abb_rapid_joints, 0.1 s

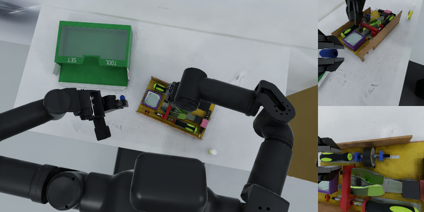R joints -71 -19 89 -100 100 -73 19, 363 18 85, 16 20 -97, -97 22 -11, 29. L joints 92 92 58 -132 -36 -15 -30, 274 202 134, 21 -48 -85, -33 78 -53, 20. Camera 153 29 1191, 13 3 -99, 17 -98 0
T_ROB_R: MoveAbsJ [-71.4,-19.0,89.3,-100.5,100.1,-73.3,18.9], vmax, fine, tool0;
T_ROB_R: g_MoveTo 28.8;
T_ROB_L: MoveAbsJ [91.7,91.9,57.6,-131.5,-36.3,-14.7,-30.2], vmax, fine, tool0;
T_ROB_L: g_MoveTo 19.8;

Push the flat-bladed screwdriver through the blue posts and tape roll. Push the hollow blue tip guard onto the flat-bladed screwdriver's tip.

T_ROB_R: MoveAbsJ [-72.5,-23.5,83.7,-101.0,85.5,-73.3,25.4], vmax, fine, tool0;
T_ROB_R: g_MoveTo 28.2;
T_ROB_L: g_MoveTo 0.0;
